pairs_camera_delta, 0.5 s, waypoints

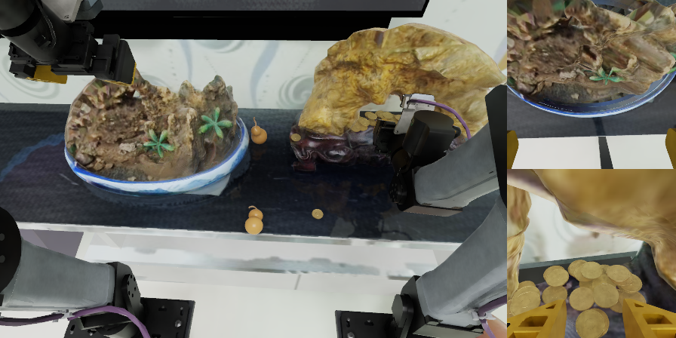R 315 -98 637, 21 -59 78, 98 15 -15, 34. L -245 -141 435, 6 20 98, 100 5 -7, 93. Camera 546, -3 -62 -78

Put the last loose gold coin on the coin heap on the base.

R: position x=-36 y=+53 z=-24 rotation rx=-12.5 ry=-5.8 rz=-7.5 grip=+1 | L: position x=+0 y=+0 z=+0
